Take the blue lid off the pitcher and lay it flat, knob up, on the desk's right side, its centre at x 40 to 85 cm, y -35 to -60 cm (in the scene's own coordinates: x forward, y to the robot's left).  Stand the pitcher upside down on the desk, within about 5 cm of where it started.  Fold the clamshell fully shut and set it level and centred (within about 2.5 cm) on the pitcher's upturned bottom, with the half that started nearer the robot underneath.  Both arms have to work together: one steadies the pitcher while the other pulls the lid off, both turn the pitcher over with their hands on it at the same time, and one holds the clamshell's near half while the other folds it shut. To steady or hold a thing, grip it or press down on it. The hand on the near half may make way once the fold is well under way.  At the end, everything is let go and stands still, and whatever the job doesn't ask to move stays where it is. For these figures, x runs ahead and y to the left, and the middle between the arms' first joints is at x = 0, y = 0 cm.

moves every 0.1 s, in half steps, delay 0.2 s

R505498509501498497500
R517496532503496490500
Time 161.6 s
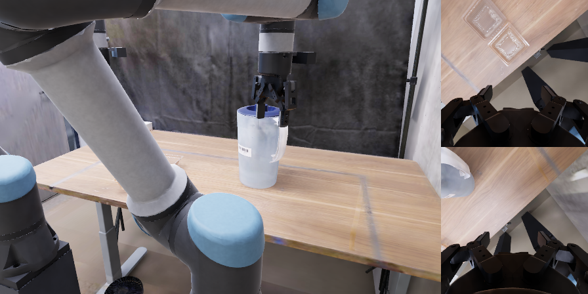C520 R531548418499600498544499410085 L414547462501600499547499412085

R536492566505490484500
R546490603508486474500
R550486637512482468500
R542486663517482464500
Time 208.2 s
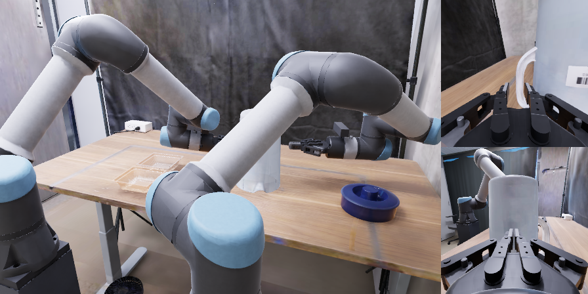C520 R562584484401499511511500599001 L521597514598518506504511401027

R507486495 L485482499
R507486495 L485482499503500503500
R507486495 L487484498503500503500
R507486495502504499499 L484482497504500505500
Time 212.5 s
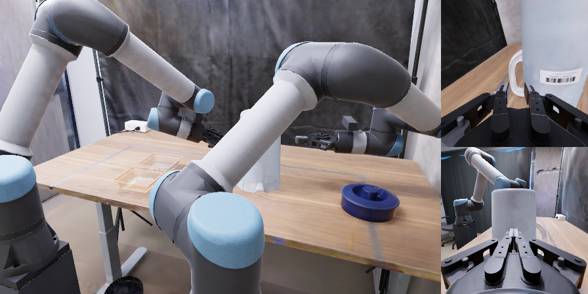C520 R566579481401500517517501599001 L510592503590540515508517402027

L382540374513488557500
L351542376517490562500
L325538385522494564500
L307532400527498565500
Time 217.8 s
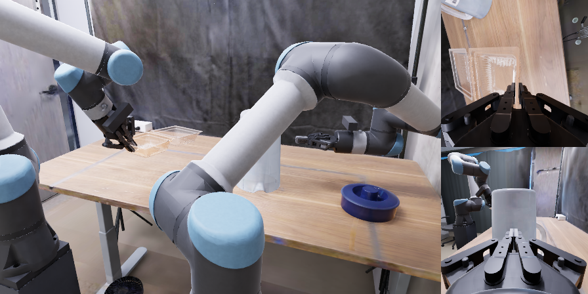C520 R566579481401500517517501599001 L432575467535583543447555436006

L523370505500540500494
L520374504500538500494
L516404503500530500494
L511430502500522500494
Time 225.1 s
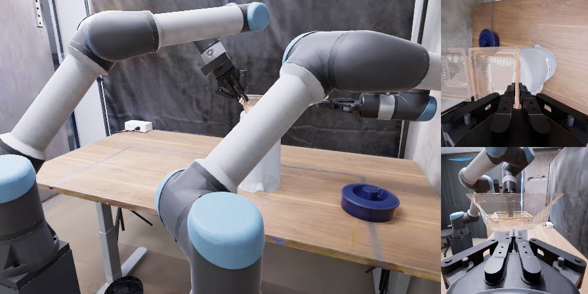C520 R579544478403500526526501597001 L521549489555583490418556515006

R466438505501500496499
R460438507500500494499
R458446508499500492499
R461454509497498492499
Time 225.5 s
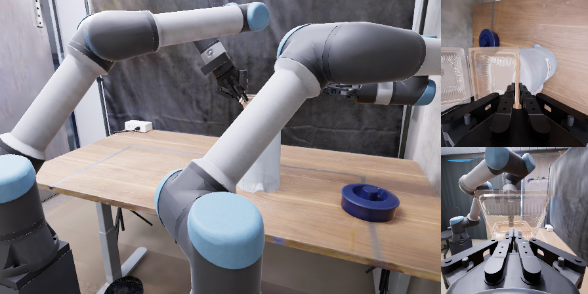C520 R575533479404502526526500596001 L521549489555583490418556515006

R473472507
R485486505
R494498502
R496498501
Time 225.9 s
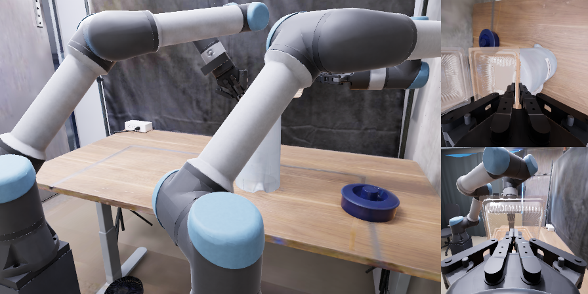C520 R570527480404505526526500597001 L521549489555583490418556515006

hold
R496498501
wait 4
R491490503499500498499
R482482504
R478476503498500494499
R476478504
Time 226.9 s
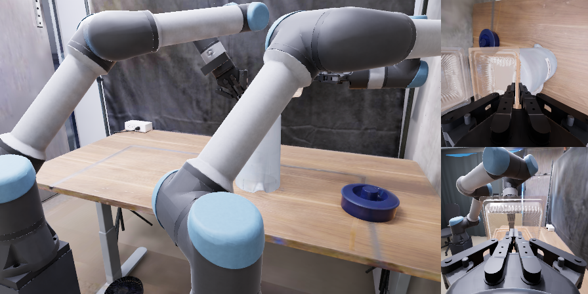C520 R568526480404506526526500597001 L521549489555583490418556515006

R476478504498500494499
R474478505
R474478505498500494499
R472480505
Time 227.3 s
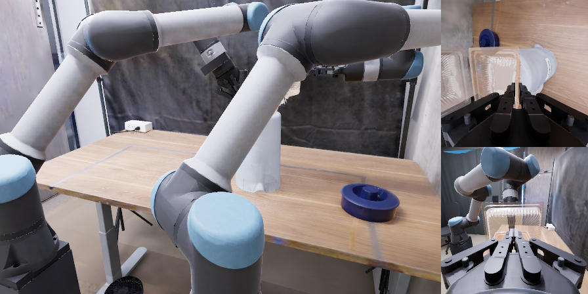C520 R564522481404509526526500597001 L521549489555583490418556515006

R470484506498500494499
R472486505498500494499
R474492505498500494499
R476494504
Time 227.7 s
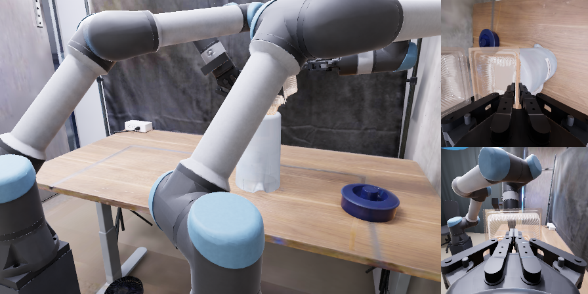C520 R559519482404512526526500597001 L521549489555583490418556515006

R480498505499500498499 L500500500500500500516
R486498503 L500500500500500500516
R491502503 L500500500500500500516
R492502501499500498499
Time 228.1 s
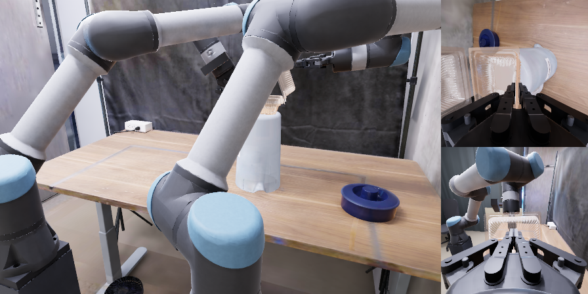C520 R556518482404514525526501597001 L521549489555583490418556515018

R494502502
R496500501
R496500501 L494490500
R494500502 L488480502
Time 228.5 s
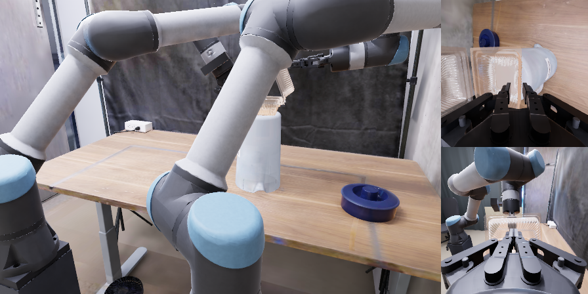C520 R555518482405515526526501597001 L521549489555583490418556515022

R496500501 L486478503
R496500501 L486476503
R496500499499500498499 L485474501
R494500500 L482470502
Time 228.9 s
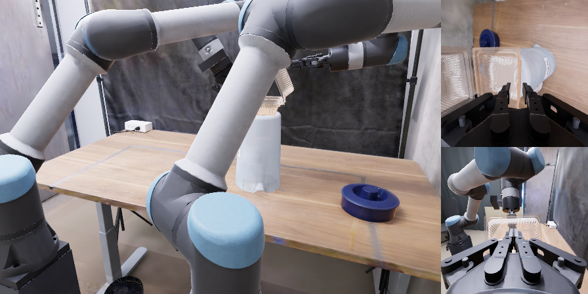C520 R554518483405515525526501597001 L519546490555583491418556515022

R496502501 L484474501
R492502503 L482476502
R490502501499500498499 L479476501
R486502503 L475476502
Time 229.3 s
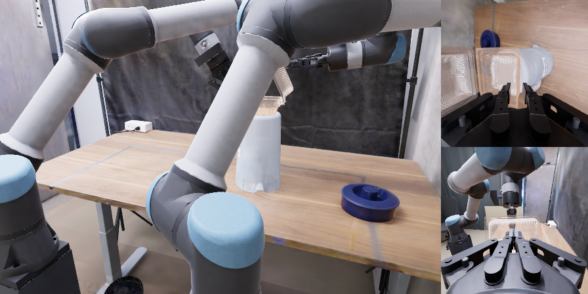C520 R553518483405516525526501597001 L516541490555583491418556515022

R486502503499500496499 L473476503
R491502503 L482484502
R486504503 L482484502
R484506503501500496499 L480484503
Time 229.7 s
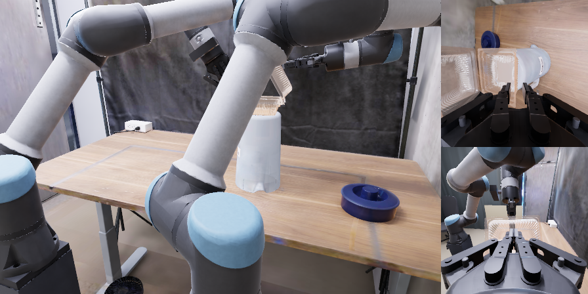C520 R551518483405518525526501597001 L512537491555583491418556515022

R478508503 L473478503
R478506503498500494499 L473478503
R480506505 L477480502
R480508505499500496499 L478482503498500501540
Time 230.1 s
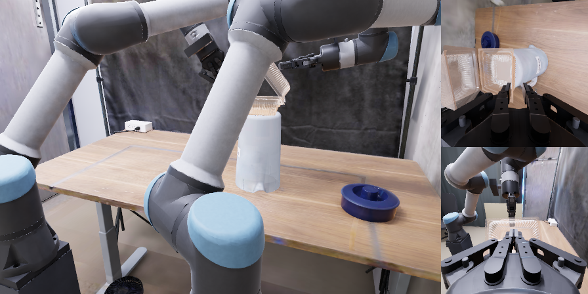C520 R548519484405520525526500597001 L508534492555583491418556515022

R479510505501500496499 L477480502498500501540
R476512504 L473478503498500501540
R476512504498500494499 L473478503500500500540
R482510504 L482484502500500500534
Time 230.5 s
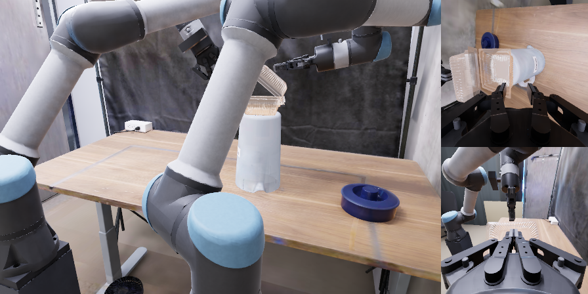C520 R544521485406523525526500597001 L504531492555583490418555514051

R484510503 L484484501500500500522
R484514503499500496499 L484486501500502500509
R482516504 L480482503
R482514504 L482484502
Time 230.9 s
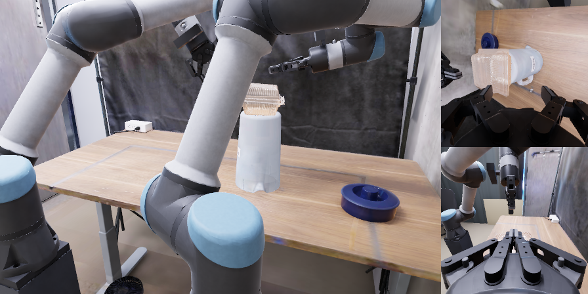C520 R541523485406525525526500597001 L500529493554583491418555514085

R486510503499500498499 L485486501
R488512502 L490488501
R490512501 L492490501
R491512503 L494492500
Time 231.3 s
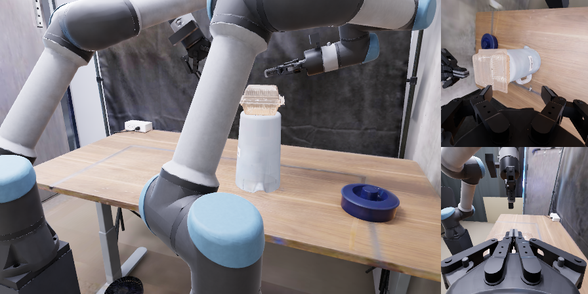C520 R538525486407527525526500597001 L497526494554583490418555515085

R490510501 L494496500
R491510503 L496494499
R492510501 L496494499
R494510502 L496494499
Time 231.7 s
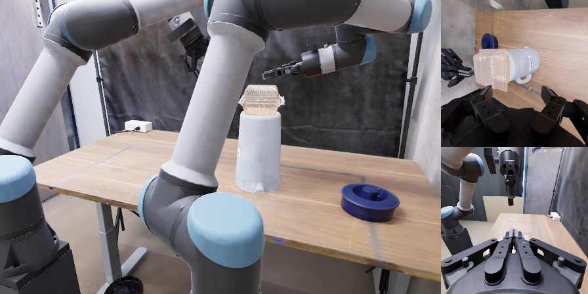C520 R536527486407527525526500597001 L496525494555583491418555515085

R494508502 L496496499
R494506502
R496506501
R496506499
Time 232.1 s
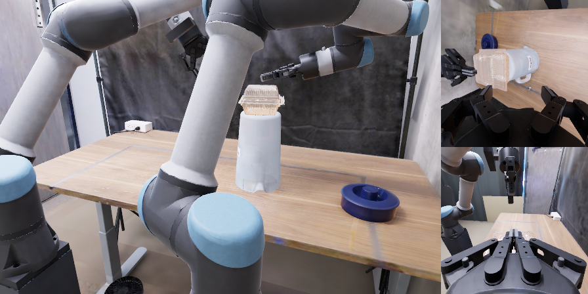C520 R535528486407527525526500597001 L495525494554583491418555515085

R496506501
R496506501
R498506501
R498506501
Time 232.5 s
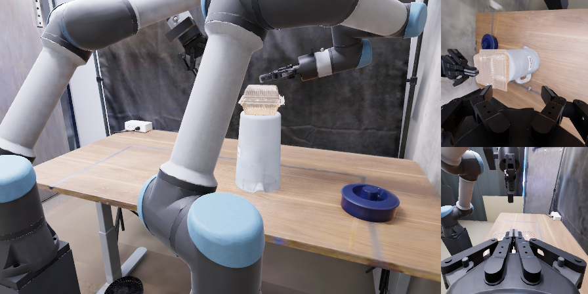C520 R534529487407527525526500597001 L495524494555583490418555515085

R496506501
R496506501
R496506501
R498506501
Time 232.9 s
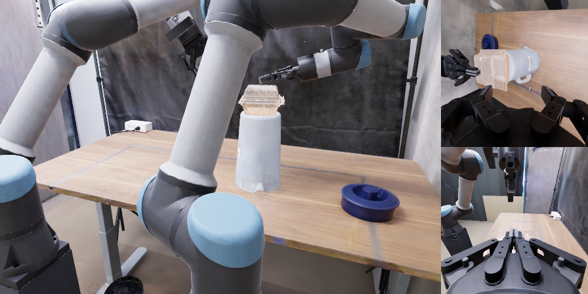C520 R534530487407527525526500597001 L495524494555583490418555515085

R498506501
R498506501
R498504501
hold
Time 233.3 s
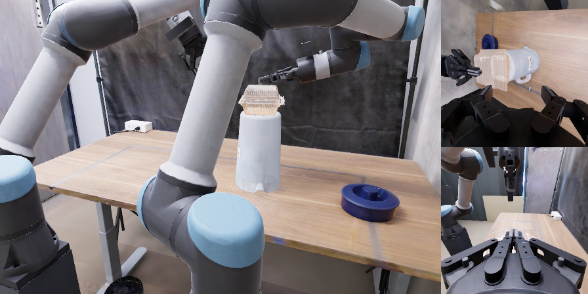C520 R534531487407527525526500597001 L495524494555583490418555515085

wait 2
R500502500
R500504500
R500506500
R500506500
R500506500
R500506500
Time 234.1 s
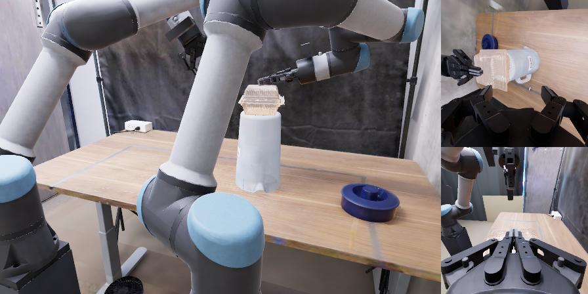C520 R533532487407527525526500597001 L495524494555583490418555515085

R500506500
R500504500
R500500500
hold
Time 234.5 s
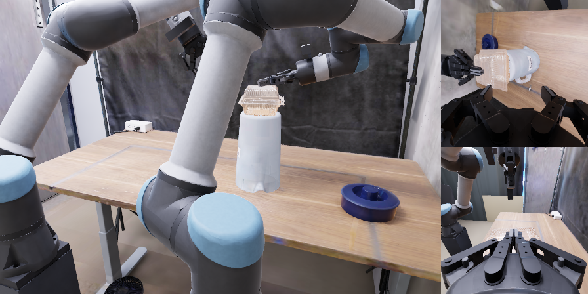C520 R533532487407527525526500597001 L495524494555583490418555515085

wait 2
R500490500
R502480499
R520454495498500494540
R537434489497500486540
R567418481494500477540
R585416477492500471540
R579432479493500475540
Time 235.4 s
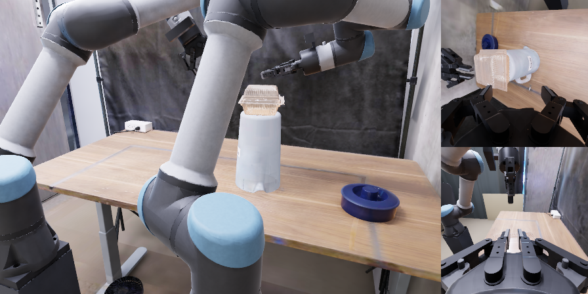C520 R538522485409534524526500597028 L495524494555583490418555515085

R561452485495500480540
R531480491497502492531
R518494496497502497519
R506504498498502501506
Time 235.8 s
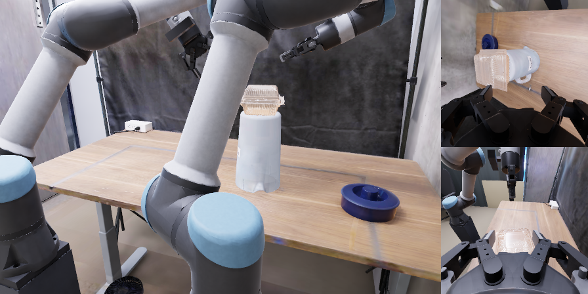C520 R550511482415547523525500597079 L495524494555583490418555515085

R506502500
R506502500
R504502501
R504502501
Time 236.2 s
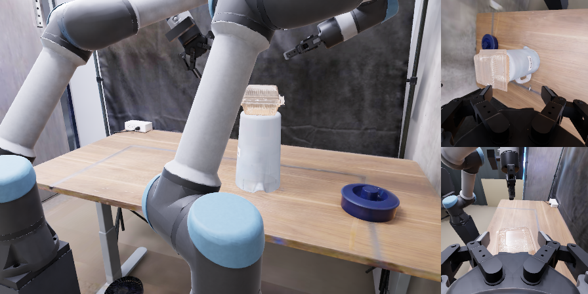C520 R550512482415547523526500597084 L495524494555583490418555515085

R504502501
R504502501
R504502501
R504502501
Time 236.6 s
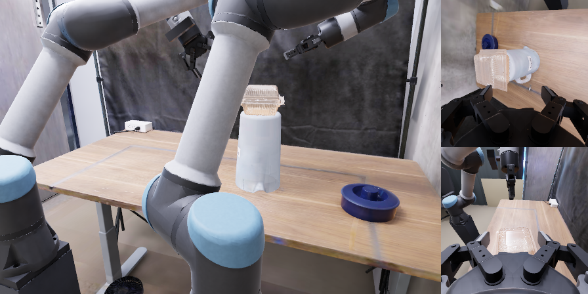C520 R550512482415547523526500597084 L495524494555583490418555515085

hold
hold
hold
hold
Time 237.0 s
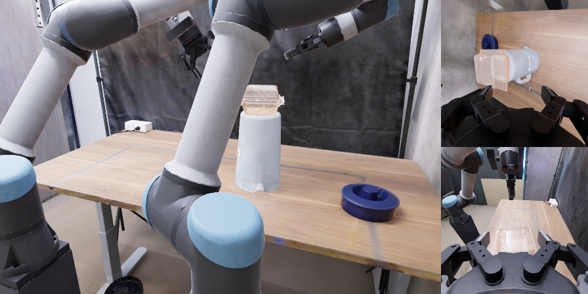C520 R550512482415547523526500597084 L495524494555583490418555515085

hold
hold
hold
hold
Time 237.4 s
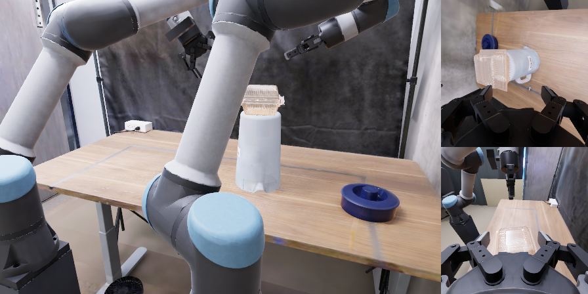C520 R550512482415547523526500596084 L495524494555583490418555515085

done
